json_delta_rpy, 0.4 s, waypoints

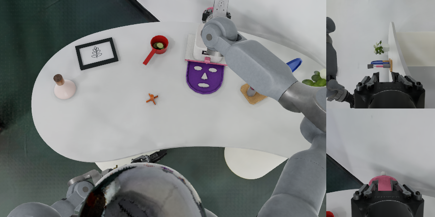R 786 -176 193, 78 -9 -62, -10 -99 1, 29. L 291 -11 66, 49 -87 0, 0 0 -100, 31. Camera 2 -20 1143, 39 2 -92, 4 -100 0

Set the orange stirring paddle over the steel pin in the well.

{"right": {"position": {"x": -27.8, "y": 4.8, "z": 21.4}, "rotation": {"roll": 0.1, "pitch": -0.1, "yaw": 0.1}, "grip": 0.30}, "left": {"rotation": {"roll": 0.1, "pitch": 0.1, "yaw": 0.0}, "grip": 0.32}}
